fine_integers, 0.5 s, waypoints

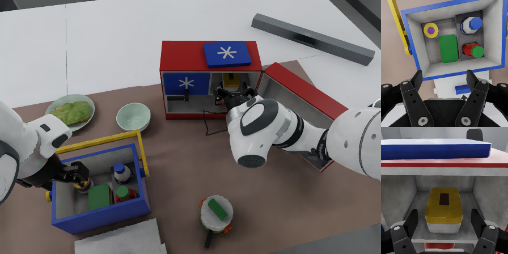R 681 -277 203, 95 -21 -22, -22 -98 0, 78. L 415 255 250, 4 -2 -100, -13 -99 1, 77. Camera 135 9 834, 54 -13 -83, -23 -97 0
68138,-27671,20314,23376,-2540,18727,7835,41454,25503,24978,31171,-2085,656,7659

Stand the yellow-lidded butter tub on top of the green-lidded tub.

70507,-27997,19437,23396,-2562,18721,7813,45312,17969,25092,31221,-1153,216,8402
